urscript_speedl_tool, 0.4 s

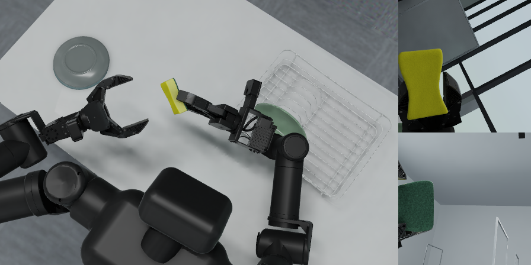R -55 1104 394, -87 -40 29, -34 91 24, 46. L -131 1106 393, 94 -9 33, 33 47 -82, 108. Camera 1433, 0 96 26, 100 0 0

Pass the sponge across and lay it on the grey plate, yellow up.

speedl(in_tool([0.009, -0.002, 0.009, 0.10, 0.10, 0.15]), a=5) # right
rq_move(172) # right
speedl(in_tool([0.005, 0.025, 0.008, 0.01, 0.16, -0.17]), a=5) # left
rq_move(0) # left
